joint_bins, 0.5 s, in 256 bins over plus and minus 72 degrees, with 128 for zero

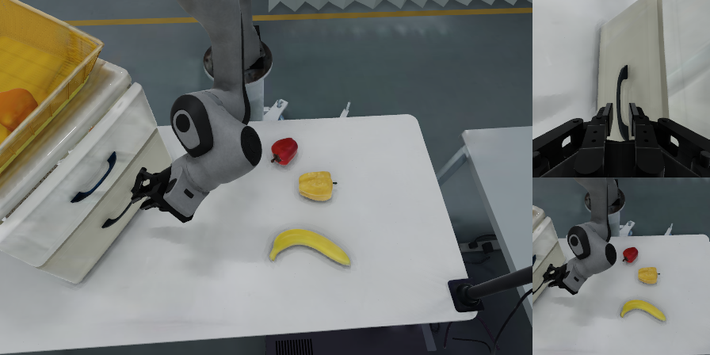R joints 0 28 -9 -114 -64 125 16, 582 -239 143, -2 -78 -62, -38 -57 73, 20. Camera 931 7 862, -47 5 -88, 9 100 1

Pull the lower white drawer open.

125 133 126 130 124 133 130 60
